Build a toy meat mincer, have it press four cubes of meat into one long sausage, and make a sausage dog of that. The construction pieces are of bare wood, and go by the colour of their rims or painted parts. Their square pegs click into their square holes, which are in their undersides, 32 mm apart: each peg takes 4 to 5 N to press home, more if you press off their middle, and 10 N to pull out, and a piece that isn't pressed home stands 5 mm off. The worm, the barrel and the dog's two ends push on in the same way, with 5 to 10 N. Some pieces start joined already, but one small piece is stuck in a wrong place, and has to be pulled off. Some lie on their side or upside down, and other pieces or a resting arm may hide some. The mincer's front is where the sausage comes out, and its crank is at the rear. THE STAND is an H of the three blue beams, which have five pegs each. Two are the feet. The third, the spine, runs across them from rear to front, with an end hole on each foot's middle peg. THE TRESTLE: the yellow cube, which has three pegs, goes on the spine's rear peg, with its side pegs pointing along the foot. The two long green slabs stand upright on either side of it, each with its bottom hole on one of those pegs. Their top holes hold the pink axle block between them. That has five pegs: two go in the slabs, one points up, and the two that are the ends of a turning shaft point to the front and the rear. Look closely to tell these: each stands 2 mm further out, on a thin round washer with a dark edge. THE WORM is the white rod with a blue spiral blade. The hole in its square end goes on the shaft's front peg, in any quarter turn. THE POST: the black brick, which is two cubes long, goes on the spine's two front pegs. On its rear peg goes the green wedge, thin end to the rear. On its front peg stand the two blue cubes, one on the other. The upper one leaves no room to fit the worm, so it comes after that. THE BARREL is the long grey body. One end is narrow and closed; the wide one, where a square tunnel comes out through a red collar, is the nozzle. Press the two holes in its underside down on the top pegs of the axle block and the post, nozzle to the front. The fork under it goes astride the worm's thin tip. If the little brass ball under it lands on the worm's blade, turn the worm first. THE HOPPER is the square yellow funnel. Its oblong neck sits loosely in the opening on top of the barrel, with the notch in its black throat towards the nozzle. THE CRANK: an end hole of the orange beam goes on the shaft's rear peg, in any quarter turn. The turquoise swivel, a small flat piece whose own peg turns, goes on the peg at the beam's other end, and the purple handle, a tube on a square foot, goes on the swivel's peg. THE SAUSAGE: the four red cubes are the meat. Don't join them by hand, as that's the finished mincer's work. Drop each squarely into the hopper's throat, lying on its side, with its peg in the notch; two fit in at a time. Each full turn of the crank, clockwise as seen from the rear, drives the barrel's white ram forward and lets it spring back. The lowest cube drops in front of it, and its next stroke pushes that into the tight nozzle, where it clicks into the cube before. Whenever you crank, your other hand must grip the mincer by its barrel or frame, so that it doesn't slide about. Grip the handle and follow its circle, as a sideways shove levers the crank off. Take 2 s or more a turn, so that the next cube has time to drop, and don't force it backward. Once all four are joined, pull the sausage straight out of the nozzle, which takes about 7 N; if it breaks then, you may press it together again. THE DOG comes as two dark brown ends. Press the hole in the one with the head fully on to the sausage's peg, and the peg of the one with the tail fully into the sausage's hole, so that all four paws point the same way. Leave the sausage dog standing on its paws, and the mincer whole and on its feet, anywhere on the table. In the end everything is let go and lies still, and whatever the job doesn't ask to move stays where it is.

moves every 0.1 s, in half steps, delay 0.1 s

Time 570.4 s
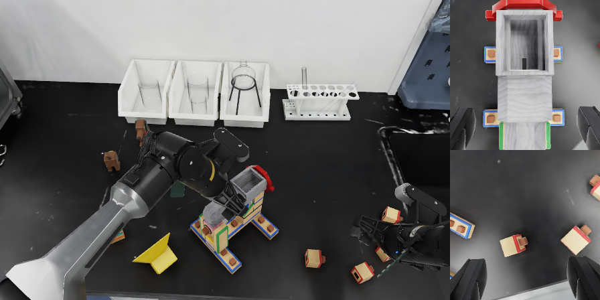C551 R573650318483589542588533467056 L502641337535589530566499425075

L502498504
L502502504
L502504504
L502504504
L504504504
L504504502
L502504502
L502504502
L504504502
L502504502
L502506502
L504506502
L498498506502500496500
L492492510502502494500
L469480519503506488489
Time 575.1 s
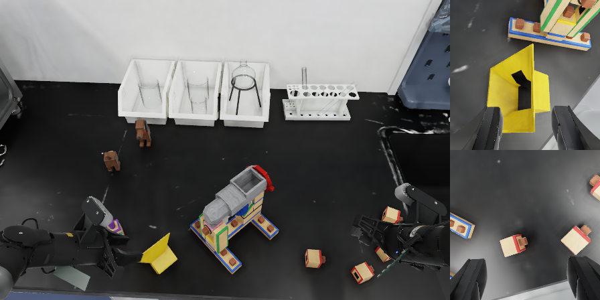C551 R573650318483589542588533467056 L453666318563570533566473430035

L527514487487504481500
L529512485485504481500
L529512483485504481500
L529512483485504481500
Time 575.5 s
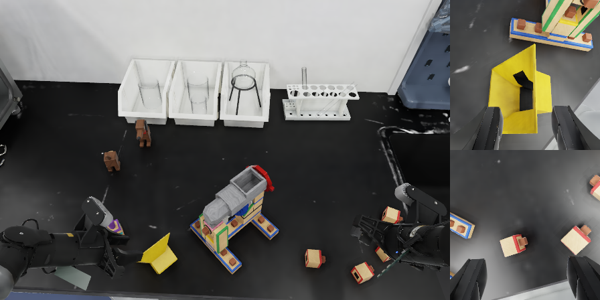C551 R573650318483589542588533467056 L453666318563570534566474430035

L529512483485504481500
L529512483485504481500
L529512483485504481500
L529512485485504481500
L529512483485504481500
L525508485489504482500
L523506485489506484500
L523506485489506484500
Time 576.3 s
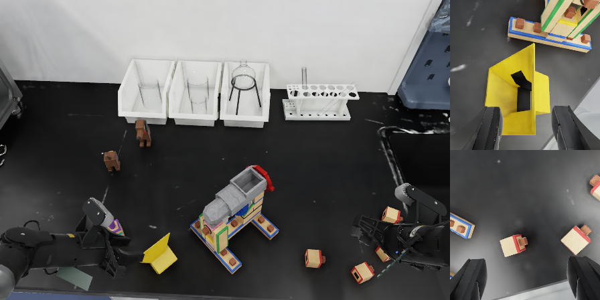C551 R573650318483589542588533467056 L454667318564569533566471431035

L523506485489506484500
L523504485491506486500
L521504487491506486500
L521504487491504486500
L523504485491504486500
L523504485489504486500
L521504487491506486500
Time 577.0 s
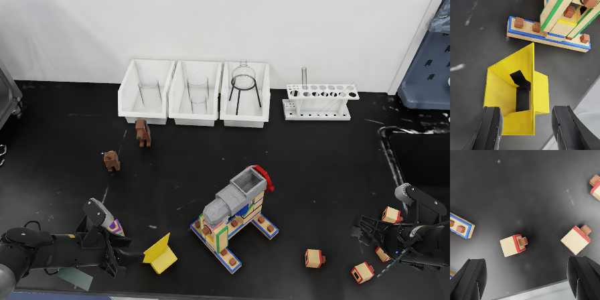C551 R573650318483589542588533467056 L454667318565569532566471431035

L521502487491506486500
L521502487491506486500
L521502487491504486500
L521502487491504486500
L522504489491504486500
L522504489493504488500
L528508491495504488500
L532512492498504490500
L538518498498504490500
L540522502498504490500
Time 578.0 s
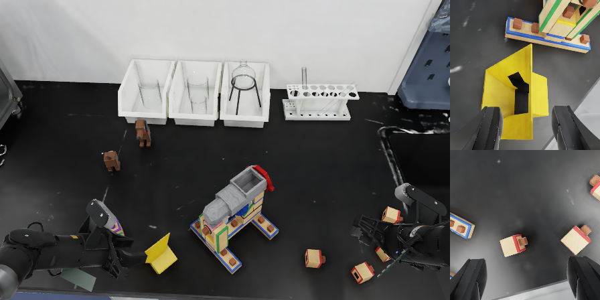C551 R573650318483589542588533467056 L456668318565569534566472430035

L540526502496504490500
L538526500494504490500
L534524498493504488500
L530518495491504488500
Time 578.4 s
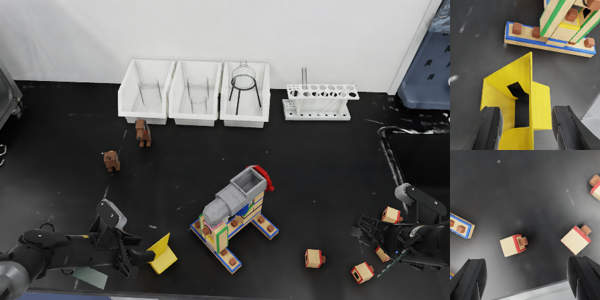C551 R573650318483589542588533467056 L460671320564568535566474429035

L528518493491504488500
L530518491492504490500
L530520491492504490500
L528516491492504490500
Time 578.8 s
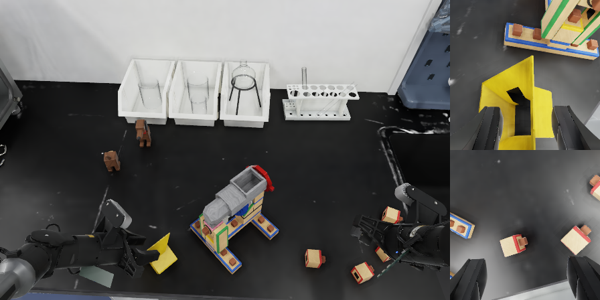C551 R573650318483589542588533467056 L461673321564568535566474429035

L526514491491504488500
L525514489491504488500
L523512487492504490500
L521508485492504490500
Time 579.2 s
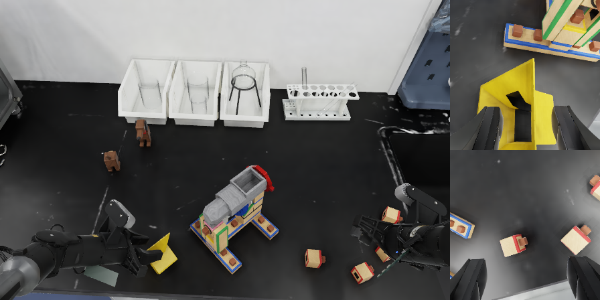C551 R573650318483589542588533467056 L462674322564568535566474430035

L519508485492504490500
L519508485492504490500
L519506485492504490500
L519506485491504488500
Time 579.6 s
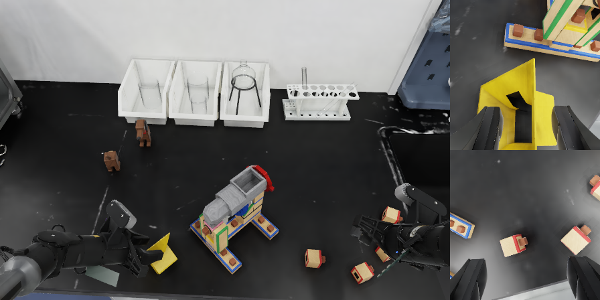C551 R573650318483589542588533467056 L462674322564568535566474430035

L519506485491506488500
L519506483491506488500
L519506483491506488500
L519506483491504488500
L519506483491504488500
L517506483491504488500
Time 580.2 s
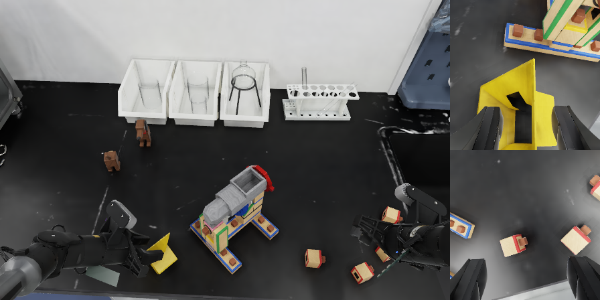C551 R573650318483589542588533467056 L462674322564568535566474430035

L517504485492506490500
L517504485492506490500
L521506483489506488500
L525506479489508486500
L525506479489508486500
L523506479489508486500
L523504481489508486500
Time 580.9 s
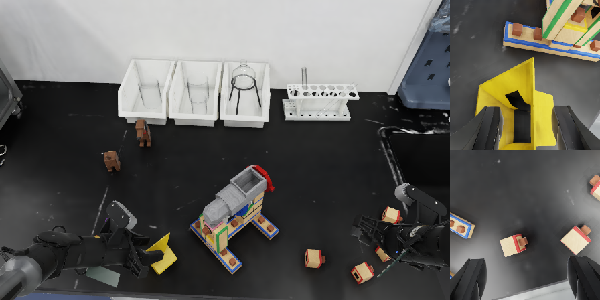C551 R573650318483589542588533467056 L463675322565568535566473430035

L523504481489506486500
L523504481489506488500
L521504481489506488500
L521504481491506488500
L521504481491506488500
L521504481491506488500
L521504483491506488500
L521502483491506488500
L521502483491506488500
L521502483489506488500
L521504483491506488500
L521502483491506488465
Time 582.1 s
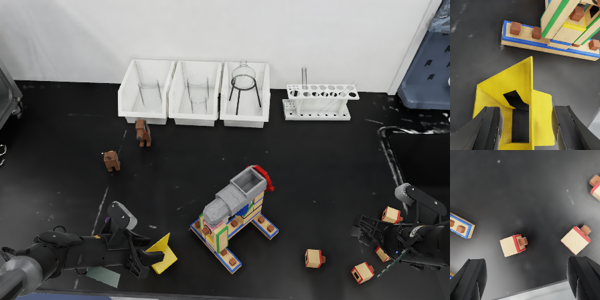C551 R573650318483589542588533467056 L463675322565568534566473430035

L521502483491506488465
L521502483491506488481
L519504483491506488500
L519504483491506488500
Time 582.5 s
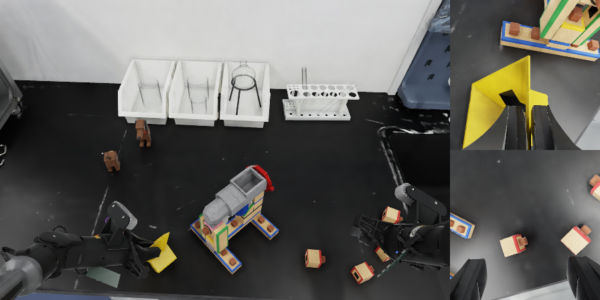C551 R573650318483589542588533467056 L463675321565568534566472430003

L519504483491506488500
L519504483491506488498
L519504483491506488498
L519504483491506488498
L519504483491506488498
L519504483491506488498
L517502485492504490498
L511502487494504494498
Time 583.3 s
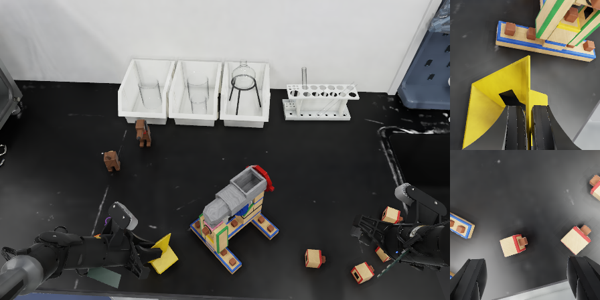C551 R573650318483589542588533467056 L464675321568566532564469429003

L508502492496502496498
L508502494
L508502492
L508502492
L508502492
L508502494
L508502494
L506502494
L506502494
L506502494
L506502494
L504494498498500498498
L500486502502500500498
L496466510504500506498
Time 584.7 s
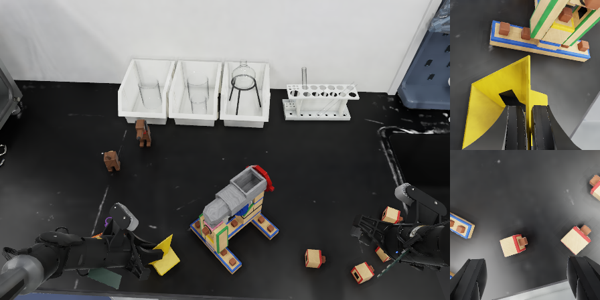C551 R573650318483589542588533467056 L465675320569566531563467429003

L493446516510500510498
L491424530517504519498
L492414540523506527498
L492416542524506533498
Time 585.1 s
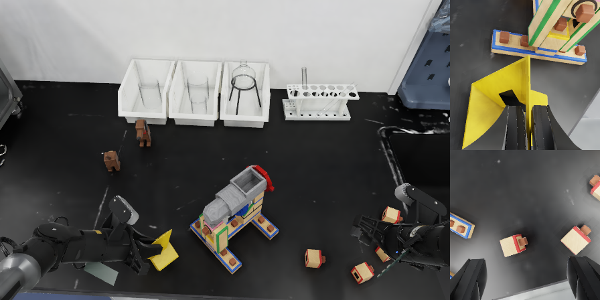C551 R573650318483589542588533467056 L465667322565570531563475426003

L492422544524506535498
L490430545522502533498
L488434547521498531498
L488444543521494523498
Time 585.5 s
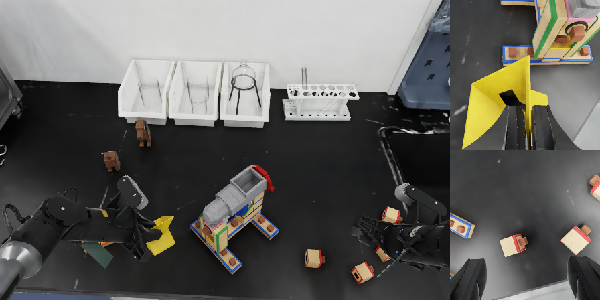C551 R573650318483589542588533467056 L465659326554578531560489421003

L488452541521492515498
L488460535518492509498
L488464533518492505498
L490466533518492503498
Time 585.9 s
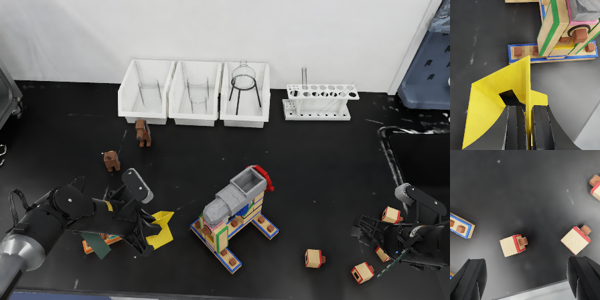C551 R573650318483589542588533467056 L465657327550581530559492420003

L490466533520490503498
L490466535520490503498
L490468535520490503498
L488468535520492503498
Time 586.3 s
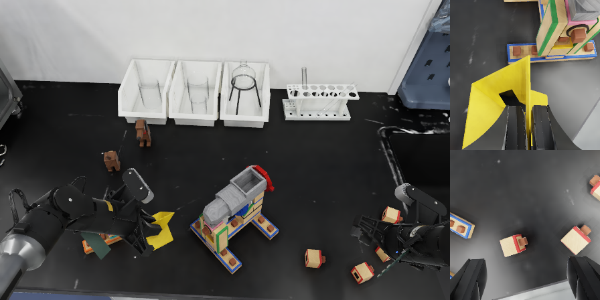C551 R573650318483589542588533467056 L465657326550581529560492420003

L488466535520492503498
L488466535520492503498
L488466535520492503498
L488468535520492503498
L488468535520492503498
L488468535520492503498
L500500500500500500498
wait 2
L496498510
L495496514506496502498
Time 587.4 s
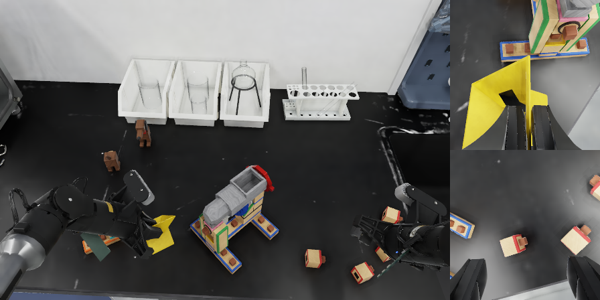C551 R573650318483589542588533467056 L466657325551582526558490419003

L495496514506496502498
L493490520510494504498
L487478531518490505498
L486472537520490505498
L488474533518490503498
L489474527516492503498
